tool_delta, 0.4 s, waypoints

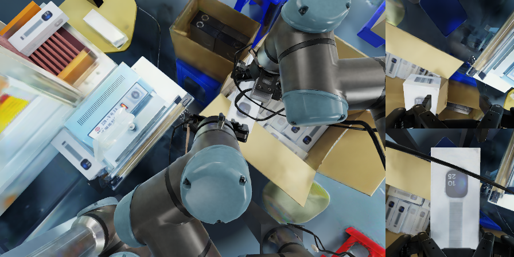R 163 532 198, 0 100 0, -93 0 36, 77. L 47 480 91, 8 90 42, -98 0 20, 88. Camera 780, -2 99 14, 100 2 0

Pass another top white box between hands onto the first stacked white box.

R500500500500500500484 L484424518508498518500
